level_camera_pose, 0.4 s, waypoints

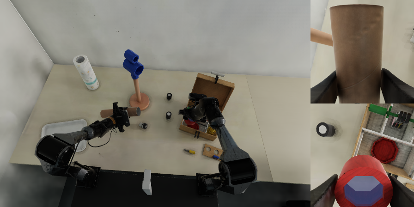R 192 832 375, -10 98 18, 99 12 -10, 61. L -156 903 437, 42 61 68, 19 67 -72, 50. Camera 1021, 1 88 48, 100 -1 0
R548708344490598518599512490061 L461726359542561568519567428050

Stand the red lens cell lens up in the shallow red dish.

R559725348513599500594487468020 L422733370500583556514556418008
